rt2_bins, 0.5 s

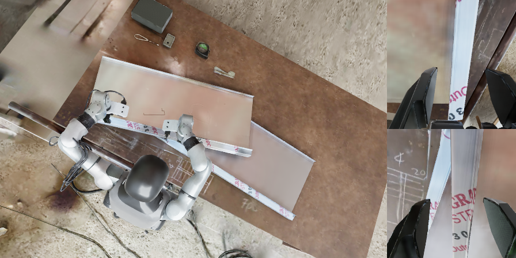R 301 -19 141, -10 -7 -99, 95 28 -12, 51. L 209 289 157, -7 -15 -99, -93 -34 11, 50. Camera 3 -3 1363, 28 -4 -96, 48 -86 17

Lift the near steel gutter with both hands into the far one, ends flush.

0 129 134 127 121 129 135 100 128 128 127 131 131 122 100
